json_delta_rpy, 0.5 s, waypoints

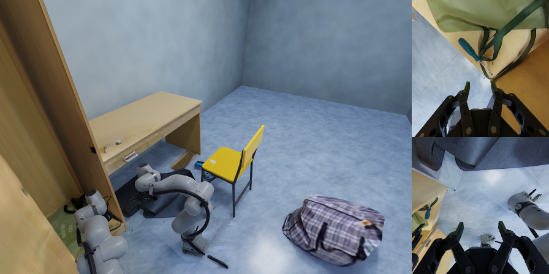R 325 -294 328, -9 18 -98, -91 -42 0, 90. L 569 -91 233, -2 -4 -100, 67 -74 2, 60. Camera -469 442 1590, 33 -77 -55, -92 -39 0

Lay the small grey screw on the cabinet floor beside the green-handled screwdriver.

{"right": {"position": {"x": -0.3, "y": -0.3, "z": -0.1}, "rotation": {"roll": 0.3, "pitch": -0.1, "yaw": 0.0}}, "left": {"position": {"x": -25.3, "y": 19.9, "z": 9.2}, "rotation": {"roll": 1.8, "pitch": -0.7, "yaw": -2.8}}}
